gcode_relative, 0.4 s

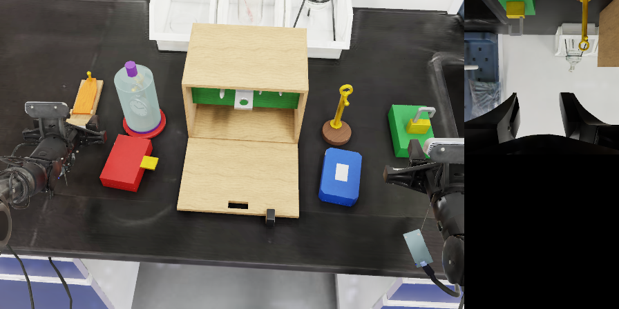R 460 -306 221, 96 -1 -27, 1 100 -1, 40. L 621 372 31, 90 3 -43, -3 100 0, 73. Camera 17 -17 816, 56 4 -82, 7 -100 0

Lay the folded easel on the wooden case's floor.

T1 G91 G1 X0.0 Y0.0 Z0.0 A0.0 B0.0 C0.0 S40.2
T2 G91 G1 X0.9 Y-0.1 Z-6.8
